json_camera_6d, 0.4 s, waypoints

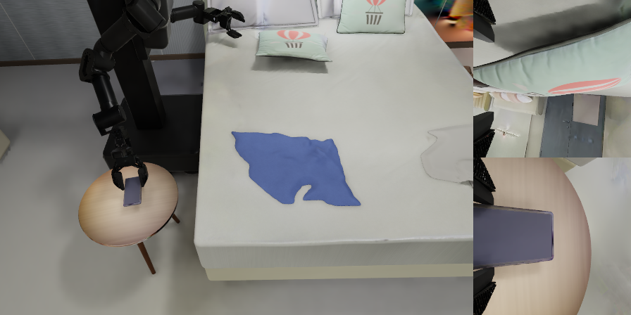R -465 145 1444, 16 97 17, -98 17 -6, 76. L 48 -778 1944, 85 49 -20, 19 -63 -76, 82. Camera 1110, -5 -65 -76
{"right": {"position": [-0.465, 0.145, 1.444], "rotation": [0.090, 0.154, -0.984, -0.984, 0.168, -0.064], "gripper": 0.076}, "left": {"position": [0.048, -0.778, 1.944], "rotation": [0.493, -0.605, 0.625, 0.188, -0.627, -0.756], "gripper": 0.082}}

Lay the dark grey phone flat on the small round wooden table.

{"right": {"position": [-0.470, 0.145, 1.444], "rotation": [0.107, 0.153, -0.982, -0.984, 0.161, -0.082], "gripper": 0.035}, "left": {"position": [0.048, -0.778, 1.944], "rotation": [0.492, -0.606, 0.625, 0.188, -0.627, -0.756], "gripper": 0.082}}
